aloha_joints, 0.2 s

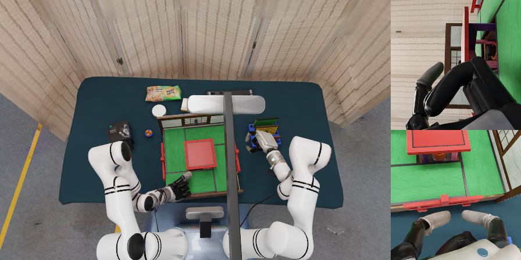R joints 79 -69 -37 -119 -32 84 24, 402 -212 173, 11 56 -82, 99 -6 8, 16, tips 14 96 114, 4 116 149, -8 77 94, -25 82 77, -43 75 77. L joints -86 -77 17 -134 20 51 -121, 275 49 149, 87 -49 2, 1 -1 -100, 38, tips 21 92 122, 45 125 143, 34 76 79, 51 74 70, 61 80 51. Camera 15 45 1238, 40 -2 -92, -3 -100 1
[-1.501, -1.349, 0.303, -2.344, 0.345, 0.894, -2.114, 0.38, 0.021, 0.092, 0.122, 0.045, 0.125, 0.143, 0.034, 0.076, 0.079, 0.051, 0.074, 0.070, 0.061, 0.080, 0.051, 1.371, -1.207, -0.654, -2.084, -0.562, 1.470, 0.413, 0.16, 0.014, 0.096, 0.114, 0.004, 0.116, 0.149, -0.008, 0.077, 0.094, -0.025, 0.082, 0.077, -0.043, 0.075, 0.077]

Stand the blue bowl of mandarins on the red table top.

[-1.344, -1.328, 0.381, -2.310, 0.610, 0.918, -2.044, 0.67, 0.023, 0.087, 0.128, 0.044, 0.135, 0.145, 0.034, 0.076, 0.079, 0.051, 0.074, 0.070, 0.061, 0.080, 0.051, 1.371, -1.207, -0.654, -2.084, -0.562, 1.470, 0.413, 0.22, 0.014, 0.097, 0.114, 0.004, 0.115, 0.148, -0.008, 0.077, 0.094, -0.025, 0.082, 0.077, -0.043, 0.075, 0.077]
